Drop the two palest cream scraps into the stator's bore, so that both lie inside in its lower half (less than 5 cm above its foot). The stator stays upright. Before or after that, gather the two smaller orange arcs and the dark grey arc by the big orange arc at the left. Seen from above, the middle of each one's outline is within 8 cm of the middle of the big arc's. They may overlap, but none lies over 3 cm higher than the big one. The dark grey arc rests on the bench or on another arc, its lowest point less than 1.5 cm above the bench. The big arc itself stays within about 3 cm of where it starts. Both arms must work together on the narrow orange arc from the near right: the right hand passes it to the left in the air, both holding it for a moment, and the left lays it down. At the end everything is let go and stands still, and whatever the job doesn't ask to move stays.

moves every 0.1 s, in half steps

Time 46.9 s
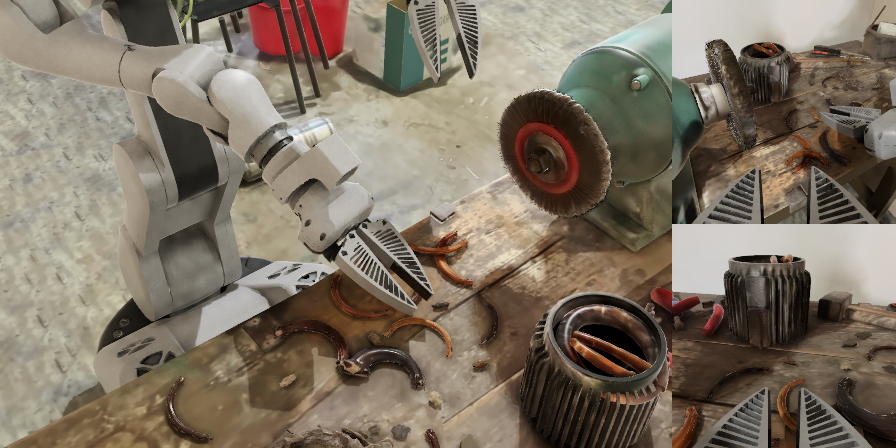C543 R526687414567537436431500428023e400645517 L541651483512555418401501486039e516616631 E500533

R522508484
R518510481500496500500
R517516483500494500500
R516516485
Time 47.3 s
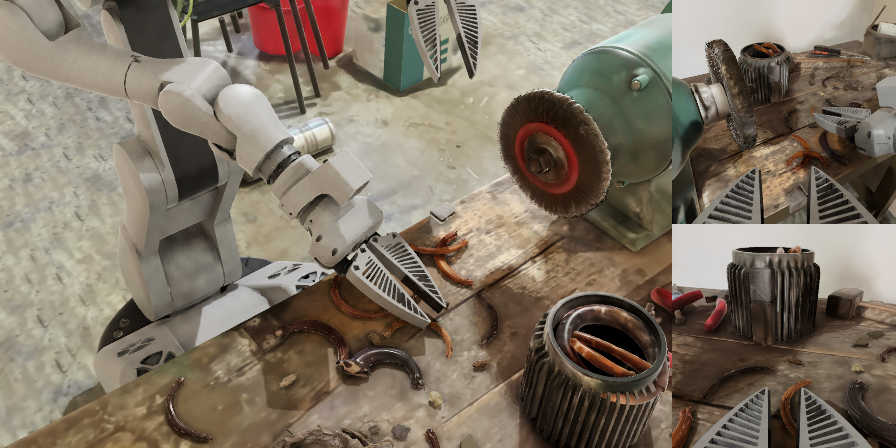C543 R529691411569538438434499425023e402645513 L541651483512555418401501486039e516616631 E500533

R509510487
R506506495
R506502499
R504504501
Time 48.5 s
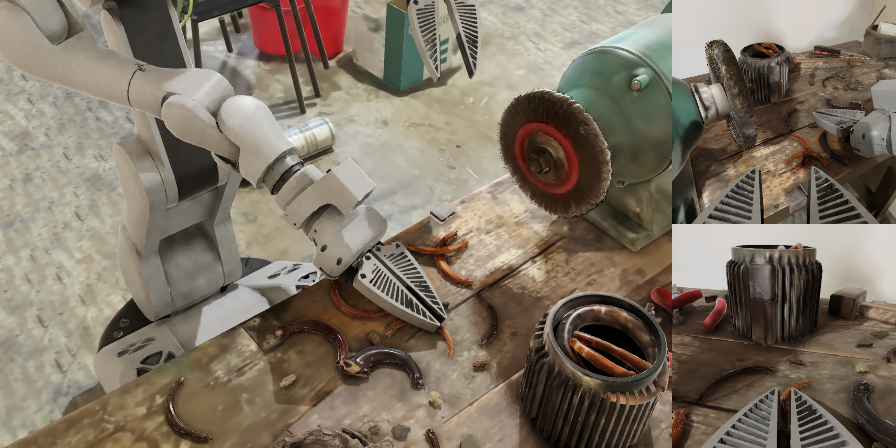C543 R531692410570536438434500425006e403645512 L541651483512555418401501486039e515616631 E500533

R496510499500500503493
R496510499
R497510498
R497510498
R496500499
R497490500
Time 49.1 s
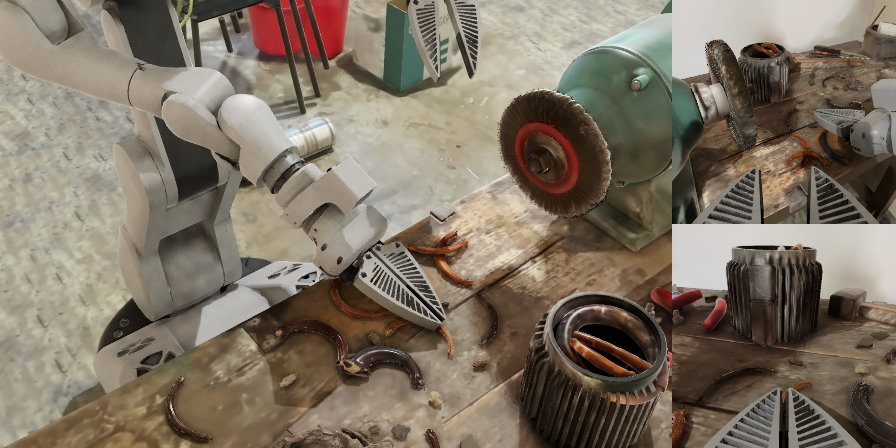C543 R530692410570537438434499425003e403645512 L541651483512555418401501486039e515616631 E500533

R504476518502498501497
R511464535
R515460548500496500498
R515460548500494500498
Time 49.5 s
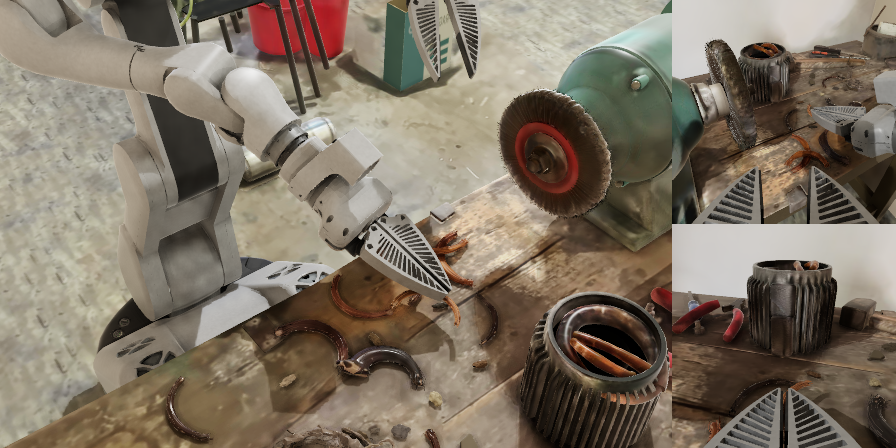C543 R533685417571537440436499423002e402645514 L541651483512555418401501486039e515616631 E500533

R507476527
R501494508
hold
hold
R505502511
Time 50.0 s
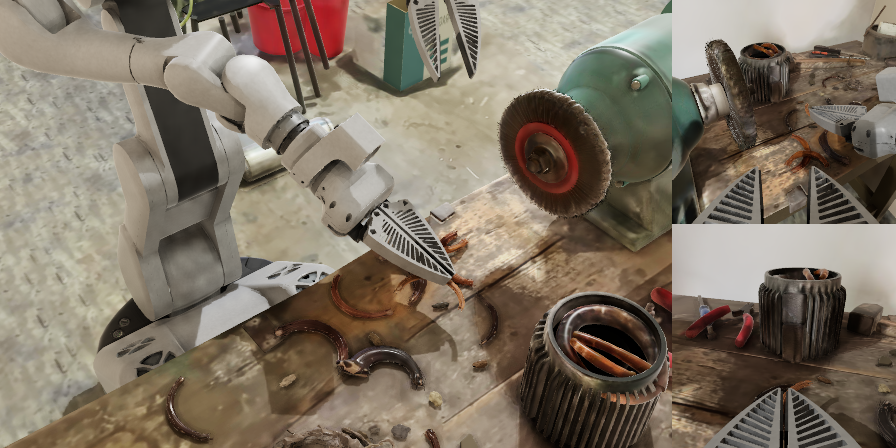C543 R534683420572537441437499423002e402645515 L541651483512555418401501486039e515616631 E500533

R509502521502498501498
R512500528502496501498
R510498524
R510500524500496500498
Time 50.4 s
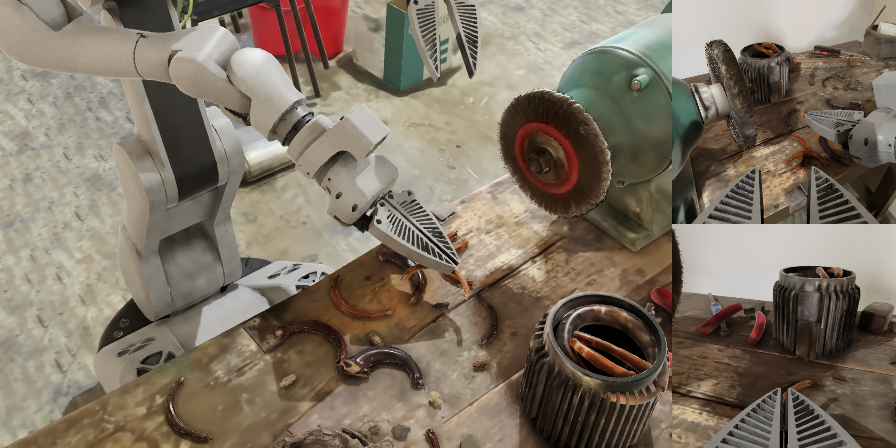C543 R536683425573538442438499421002e402645517 L541651483512555418401501486039e515616631 E500533

R511500525
R513500527500494500498
R511498523
R510500524500496500498
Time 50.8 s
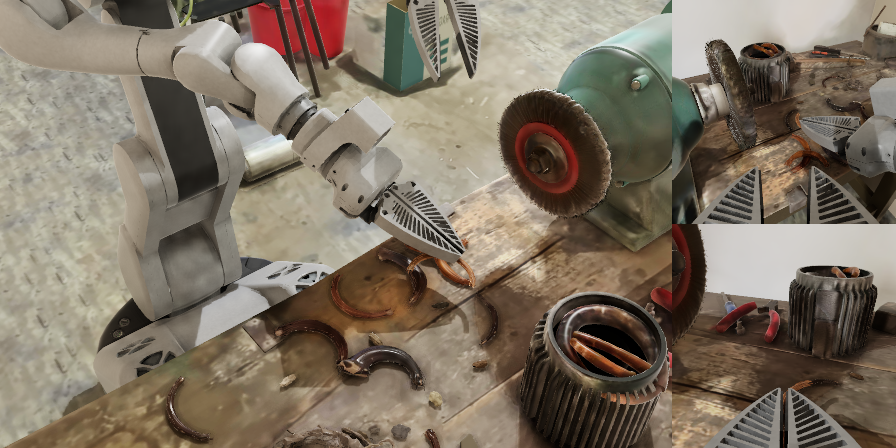C543 R538683430574538445441499420002e401645518 L541651483512555418401501486039e515616631 E500533

R510502527500496500498
R511500525501496498498
R511498523501496498498
R512498524
